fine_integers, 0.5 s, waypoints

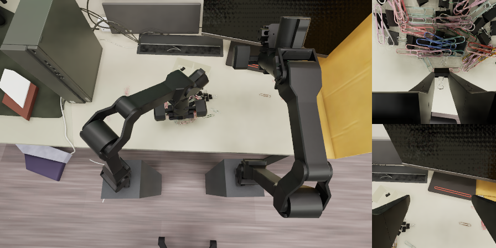R 352 -236 268, 75 -1 -66, 0 -100 0, 86. L 225 9 44, -3 2 -100, 11 -99 -3, 15. Camera -46 -4 772, 32 -1 -95, -1 -100 1
35209,-23563,26752,28537,-26,13004,8600,22532,884,4444,-31103,-1683,479,1508

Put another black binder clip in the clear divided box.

35209,-23567,26780,28528,-46,13026,8600,29264,-21,8800,-30815,6148,-453,0
